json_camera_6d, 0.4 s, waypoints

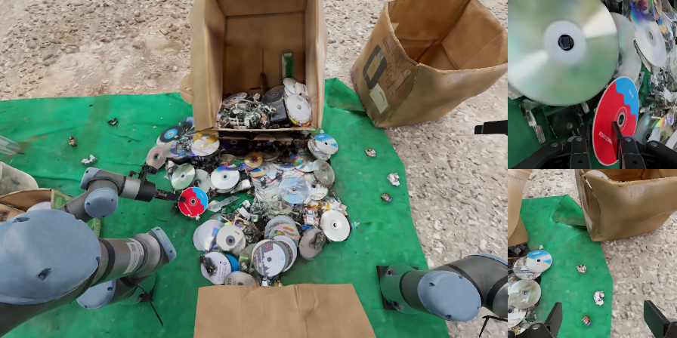R 583 -95 532, 2 -10 99, 100 2 -1, 88. L -292 121 881, 73 29 62, 65 -3 -76, 28. Camera 895, -2 -40 -92
{"right": {"position": [0.583, -0.095, 0.532], "rotation": [0.018, -0.994, -0.105, 1.000, 0.019, -0.014], "gripper": 0.088}, "left": {"position": [-0.292, 0.121, 0.881], "rotation": [0.201, -0.956, 0.215, 0.652, -0.033, -0.758], "gripper": 0.028}}

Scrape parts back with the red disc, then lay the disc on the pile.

{"right": {"position": [0.583, -0.095, 0.532], "rotation": [0.018, -0.994, -0.105, 1.000, 0.019, -0.014], "gripper": 0.088}, "left": {"position": [-0.288, 0.123, 0.884], "rotation": [0.201, -0.955, 0.217, 0.650, -0.036, -0.759], "gripper": 0.028}}
